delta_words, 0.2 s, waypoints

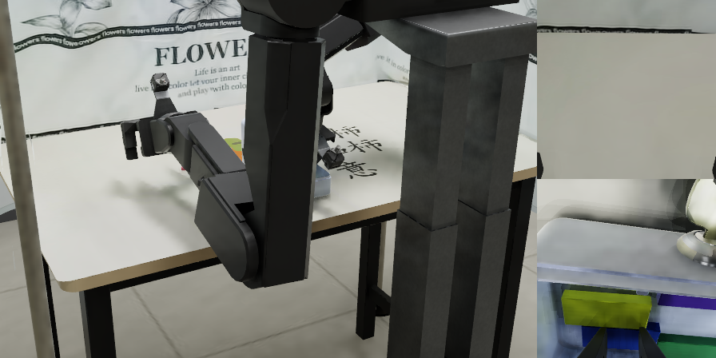R 51 577 1307, -10 98 16, -84 1 -55, 18. L -215 524 1368, -46 35 81, 87 2 49, 99. Camera 601, 0 41 91, 100 0 0

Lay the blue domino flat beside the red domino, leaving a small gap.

R left 11 up 4 near 4 tipnear 1 ccw 1 close 1
